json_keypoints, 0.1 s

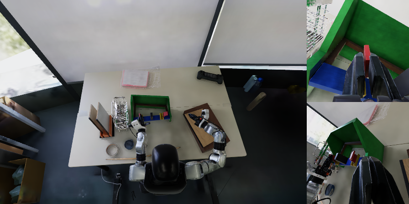R 347 -186 187, 73 63 -26, 33 -65 -68, 0. L 382 139 127, 99 11 -6, 12 -89 43, 6. Camera -99 42 1175, 49 0 -87, -3 -100 -2
{"right": {"points": [259.9, -261.9, 217.4, 344.2, -179.2, 193.5, 350.7, -192.3, 179.9]}, "left": {"points": [263.3, 126.0, 134.8, 384.0, 127.3, 132.7, 380.8, 150.3, 121.7]}}

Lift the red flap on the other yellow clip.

{"right": {"points": [259.9, -261.7, 217.5, 344.2, -179.2, 193.5, 350.7, -192.3, 179.9]}, "left": {"points": [262.8, 126.6, 132.4, 383.0, 132.9, 128.5, 380.1, 150.0, 118.5]}}
